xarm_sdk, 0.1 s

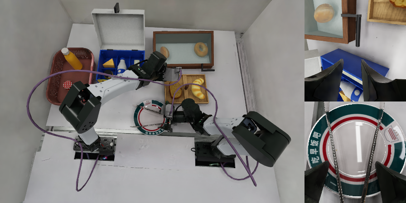R 141 -23 45, 2 91 -42, 100 -3 0, 86. L 382 14 123, 55 -40 -74, -82 -7 -57, 29. Camera -26 25 839, 31 0 -95, 5 -100 2
right.set_servo_cartesian([140.9, -23.2, 44.6, -179.7, -65.2, 88.2])
right.set_gripper_position(839)
left.set_servo_cartesian([382.4, 13.6, 122.9, -142.2, -21.2, -100.8])
left.set_gripper_position(288)

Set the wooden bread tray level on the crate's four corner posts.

right.set_servo_cartesian([127.6, -51.0, 66.5, -168.7, -57.9, 75.6])
right.set_gripper_position(848)
left.set_servo_cartesian([382.5, 13.7, 123.0, -142.2, -21.2, -100.9])
left.set_gripper_position(291)
